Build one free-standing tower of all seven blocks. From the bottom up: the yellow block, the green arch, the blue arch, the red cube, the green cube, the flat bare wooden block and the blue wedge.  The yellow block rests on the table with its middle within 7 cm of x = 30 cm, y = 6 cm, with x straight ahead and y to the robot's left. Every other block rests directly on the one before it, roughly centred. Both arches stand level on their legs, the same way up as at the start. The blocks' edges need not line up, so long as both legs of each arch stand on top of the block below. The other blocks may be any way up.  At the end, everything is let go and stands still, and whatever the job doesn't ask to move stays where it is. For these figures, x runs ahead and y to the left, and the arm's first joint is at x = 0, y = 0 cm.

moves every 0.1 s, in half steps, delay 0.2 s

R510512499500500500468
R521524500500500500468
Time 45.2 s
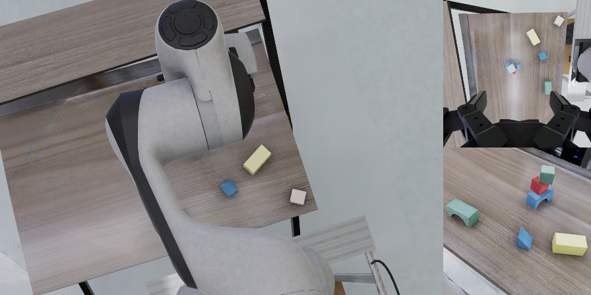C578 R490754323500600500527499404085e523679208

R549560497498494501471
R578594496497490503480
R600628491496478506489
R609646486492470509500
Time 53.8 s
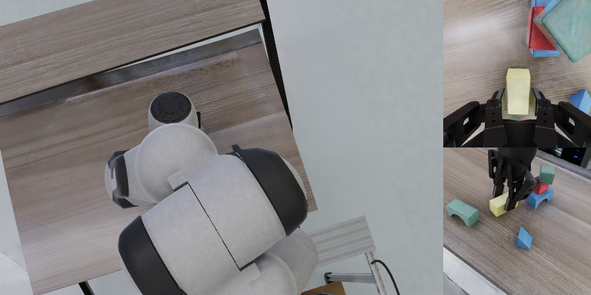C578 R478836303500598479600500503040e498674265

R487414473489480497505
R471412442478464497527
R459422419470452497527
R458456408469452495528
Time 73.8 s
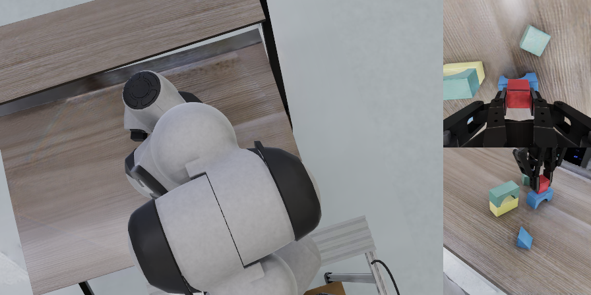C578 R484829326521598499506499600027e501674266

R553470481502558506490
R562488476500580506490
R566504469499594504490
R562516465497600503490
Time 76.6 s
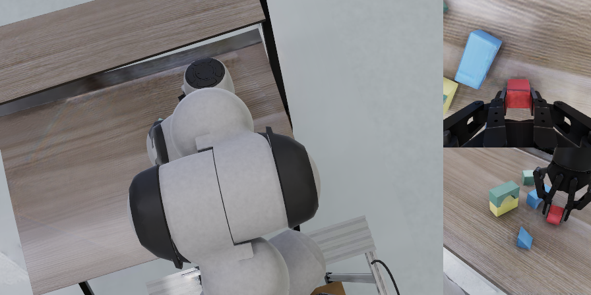C578 R502836321511598482585500553027e500676274

R501484497501498502521
R503468497500498500513
R490434503501512502500
R477400507501530502500
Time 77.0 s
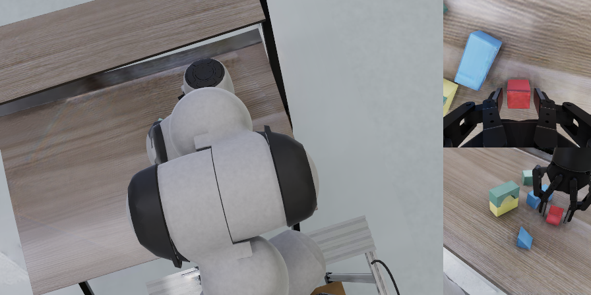C578 R502837321511598483585499553045e500676273

R442394516499556503500
R416402527499574504500
R409446525499572503500
R412490520496564501500
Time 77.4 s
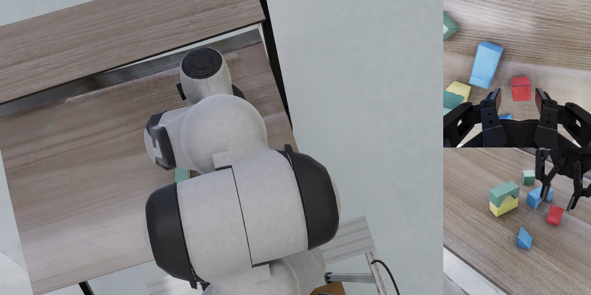C578 R498828324508598482592499538047e505674267

R440522504493542498500
R470538497492524496500
R493534498494512494500
R501522504498508494500
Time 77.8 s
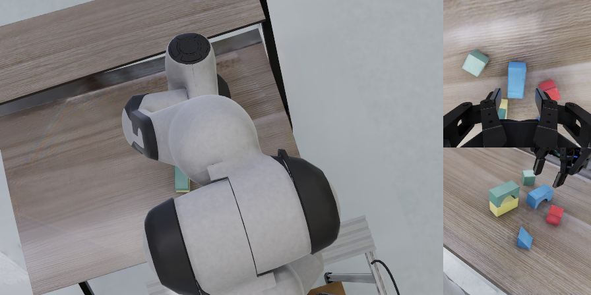C578 R485824327500598481599502510047e505673265

R502508506
R498500507
R496496506
R496496506
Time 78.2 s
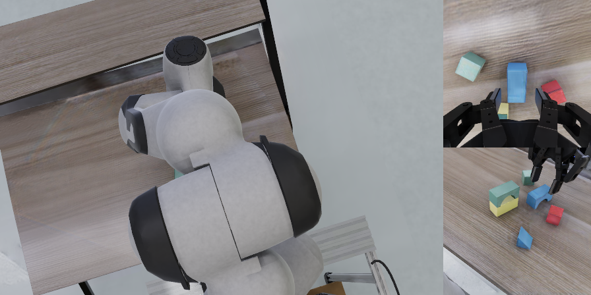C578 R486828326501598479600500507047e501675269

R495496504
R496498501
hold
hold
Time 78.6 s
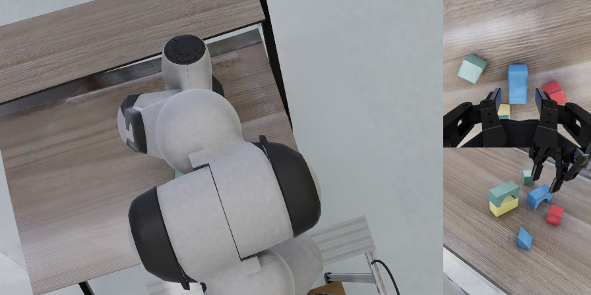C578 R485828327501598480600500506047e500675269

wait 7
R503512497
R504526494
R504536492
R502542493
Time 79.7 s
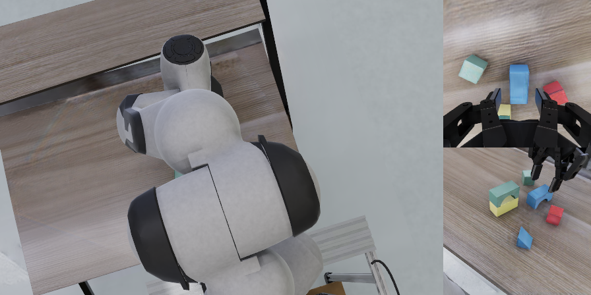C578 R485828327501598480600500505047e500675269

R499538496
R498530501503494503500
R497520503503494503500
R498512507503496503500
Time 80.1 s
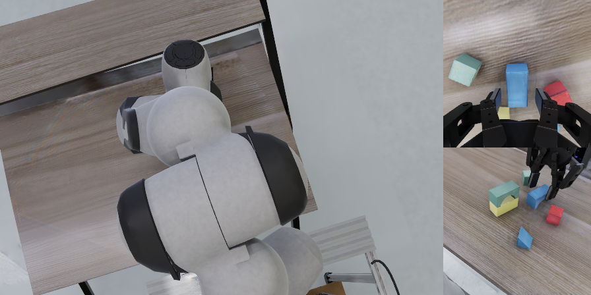C578 R485833325502598478600499504047e497676272

R499506509503496503500
R497504509504496505500
R497504509504496505500
R499504509503496503500
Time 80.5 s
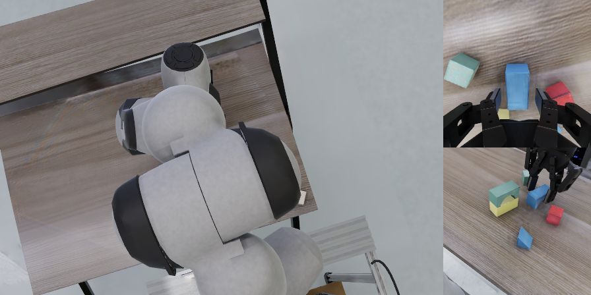C578 R485834324503597478600498504047e495677273

R500504506503496503460
R502502506503498501460
R501500504501498502460
R503500501500500500464
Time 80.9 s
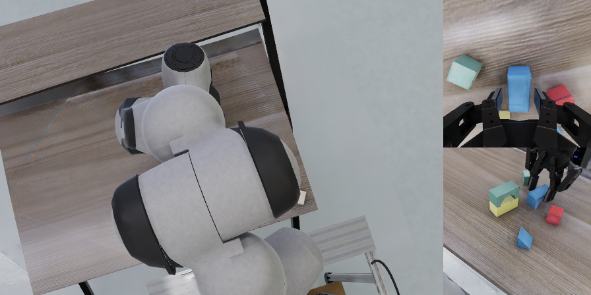C578 R485834325501598479600500506040e495677274

R500484500500500500472
R499468498500500500472
R499424498500500500472
R501378496
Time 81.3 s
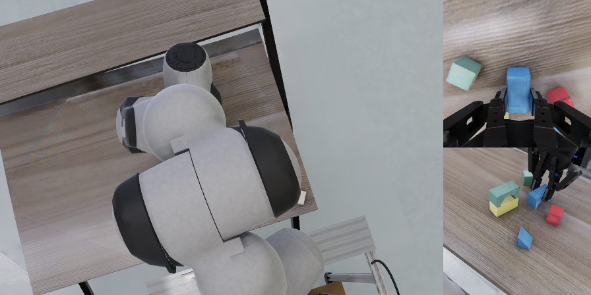C578 R485835326501598479600500506028e496677273

R494346475
R487330452499508503490
R476372407499508504490
R473422368501510502490
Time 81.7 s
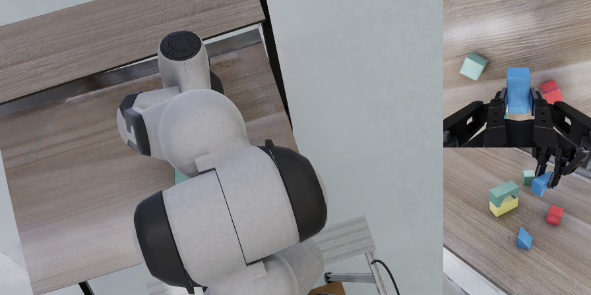C578 R485823327503598479600499509028e504674266

R475486355500508500490
R477530356499506498490
R486544397
R491544433
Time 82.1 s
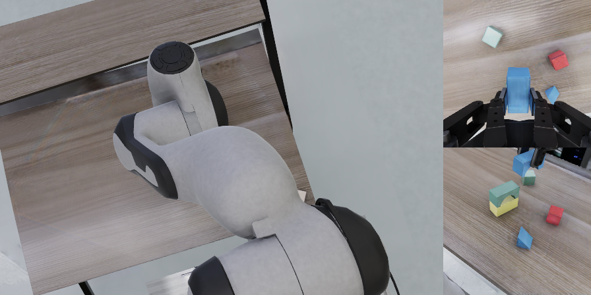C578 R480812314500598479600501506028e517670250

R493528464
R494518481
R492510488
R492506488
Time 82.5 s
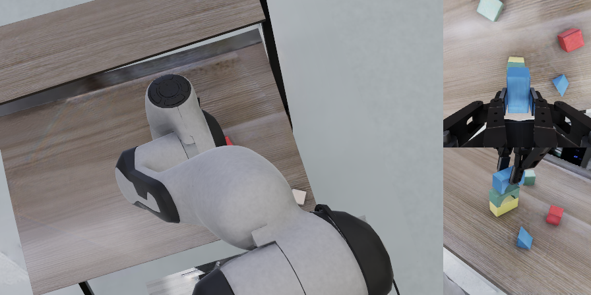C578 R479818305501598479600501507028e518670248

R491504486
R491504486
R491504486
R494504487
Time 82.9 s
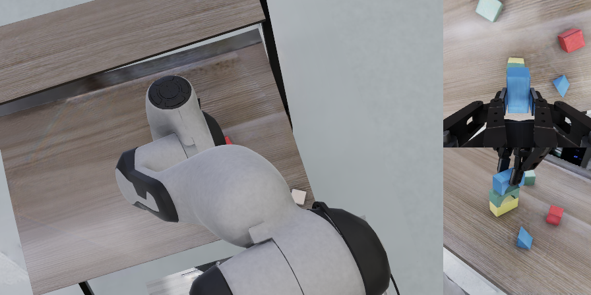C578 R479818305501598479600501506028e518670249

R498502492
R501500496
hold
hold
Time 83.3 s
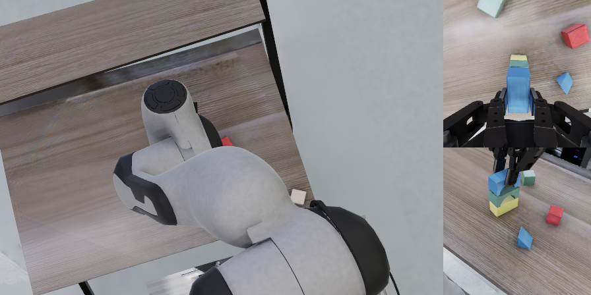C578 R478819303501598479600500505028e518670249

hold
hold
hold
hold
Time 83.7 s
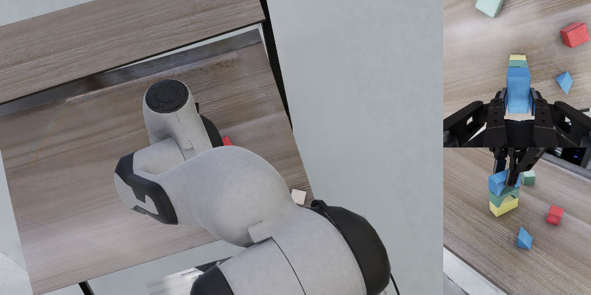C578 R478819303501598479600500504028e518670249

R500500500500502500490
R498504501500506500490
R498504501
R499504498
R499504498500502500530
R499504498500502500530
R499490498500502500530
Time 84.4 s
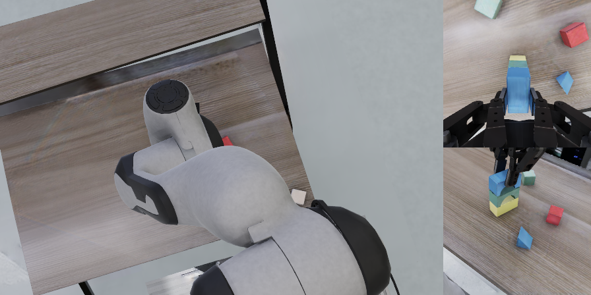C578 R478819303501598479600500502028e518670249

R499476498500502500522
R509454508500508500514
R521432514500512500506
R548436533499534503496
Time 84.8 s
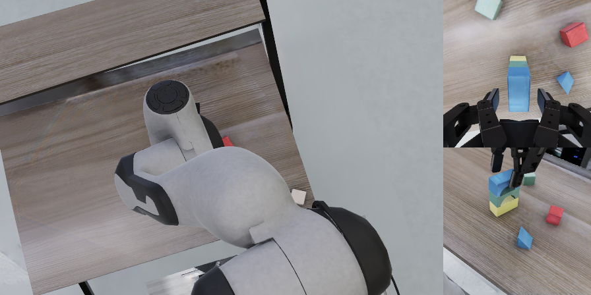C578 R478818304500598480600500501055e519670248

R573448550499554503495
R588472558497574503500
R592494559495584504500
R587512554490590503500
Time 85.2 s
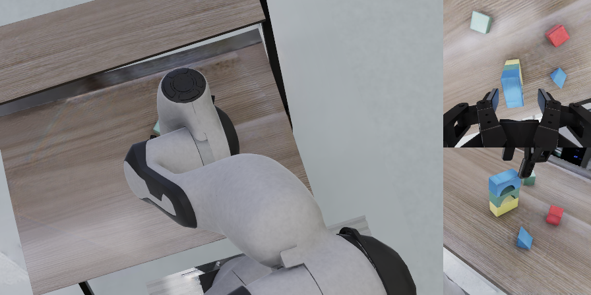C578 R483812308494598481598502483054e525671242

R576526555487592506500
R573544558485590505500
R574560560484586503500
R563576553485566499500
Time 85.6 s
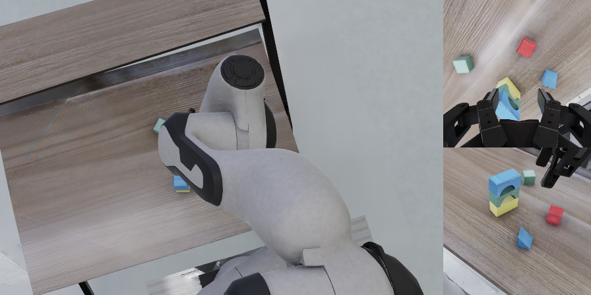C578 R494812315481597483581506441053e526671243

R551588542486550496500
R531580530490526495500
R517570520492508494500
R511548515496498493500
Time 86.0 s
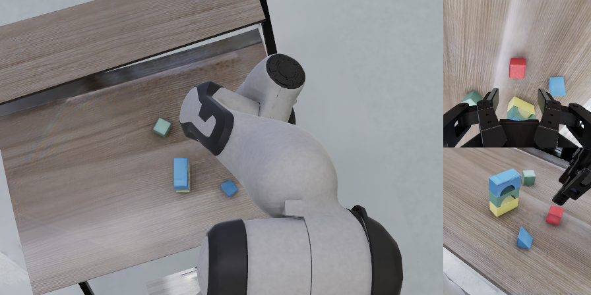C578 R501820321471595486553504415053e520671255

R507530515499496496500
R505516515
R502508514
R502506512
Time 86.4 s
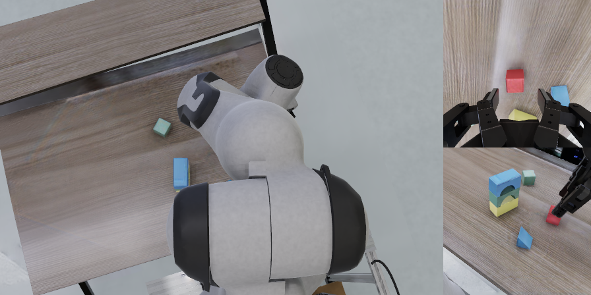C578 R503827321473595484550500413053e512672264

R501506510
R502506508
R502506506
R501504502
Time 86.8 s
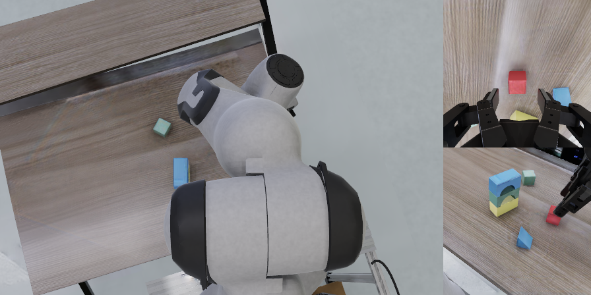C578 R503827323473595485550501414053e511673265

hold
hold
hold
hold
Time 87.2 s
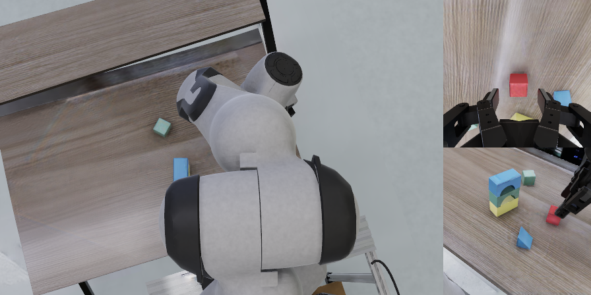C578 R503828323474595484552500414053e510673267

hold
R495514497
R490530495
R489544491
R493554490
R500548494498496494500
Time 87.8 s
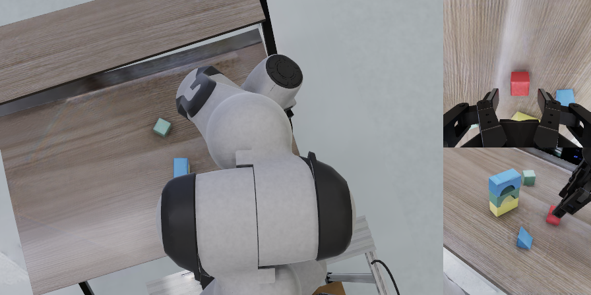C578 R501829323471595485551502414053e508674269

R504540499498496494500
R508524504500498494500
R509514508
R509506508
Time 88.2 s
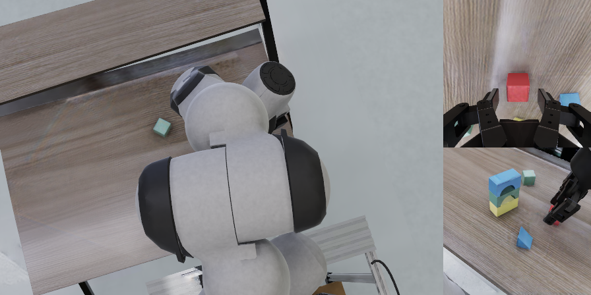C578 R499835321472594483552500414053e502676274

R508502506
R508502504
R508502504
R505500503501500497460
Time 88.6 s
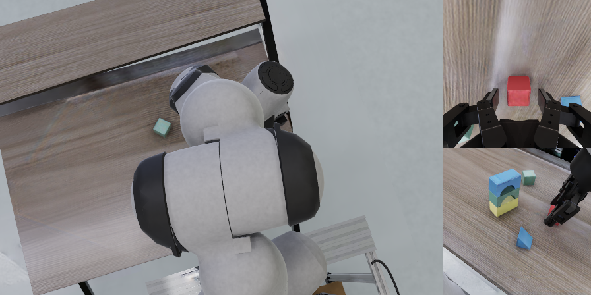C578 R500836321473595483552500414053e501677276

R503500501500500500460
R502500499500500500460
R502500499500498500460
R500484500500498500467
